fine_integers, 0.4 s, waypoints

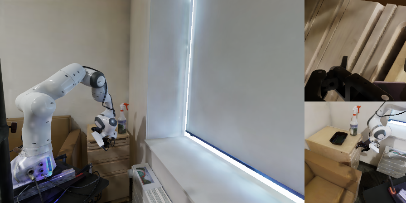R 574 183 -28, 25 64 -73, 6 74 67, 89. Camera -369 -813 534, 88 46 -13, 46 -88 3
57449,18330,-2824,2108,27343,10323,8920

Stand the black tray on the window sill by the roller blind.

61082,20619,8113,5424,28760,9368,7404
